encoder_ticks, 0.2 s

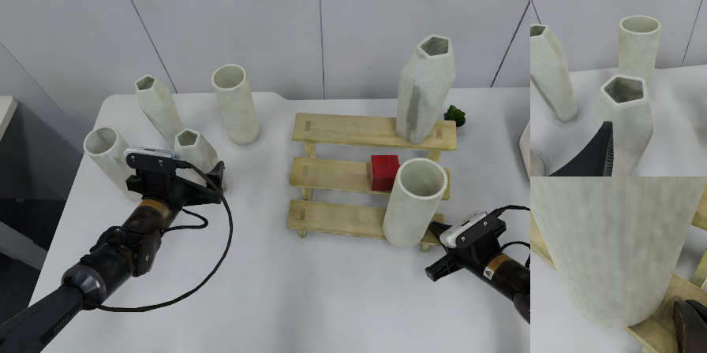R joints 2 116 -22 -32 -61 -5, 344 -190 65, 71 51 -49, 60 -80 2, 0. L joints -8 79 -32 2 -17 -1, 385 252 238, 90 -13 -43, -15 -99 0, 99. Camera 5 -2 862, 49 17 -86, 8 -99 -14
2070,3368,1794,1682,1349,1993,0,1956,2942,1679,2071,1851,2035,99

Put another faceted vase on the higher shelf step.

2065,3390,1800,1691,1391,1991,0,1984,2939,1672,2074,1854,2027,99
